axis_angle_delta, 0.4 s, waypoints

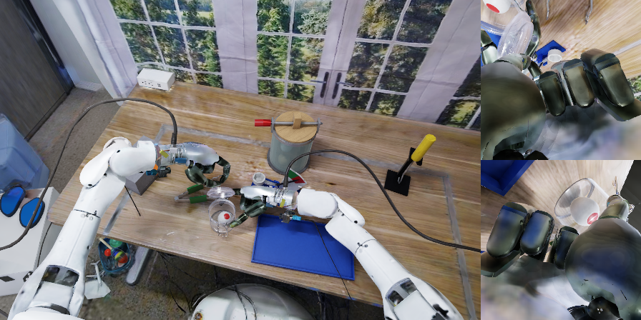R 452 130 39, -56 60 -57, -81 -53 24, 76, tips -42 -125 244, -42 -219 243, -13 -141 144, 13 -141 142, 25 -150 134. L 499 161 140, -17 -43 -89, 93 -38 0, 0, tips -29 161 230, -31 170 229, -10 148 141, 10 148 135, 28 157 124. Camera 38 19 895, 59 11 -80, 19 -98 0

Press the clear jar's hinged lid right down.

right position: -0.1 -0.1 -0.2; rotation: -0.72 0.69 -0.08 0.4; gripper: 3.3; thumb: 0.0 0.0 0.0; ring: 0.0 0.0 0.0; little: 0.0 0.0 0.0
left position: -5.6 -1.5 -2.2; rotation: 0.95 -0.28 -0.11 4.1; thumb: 0.0 0.0 0.0
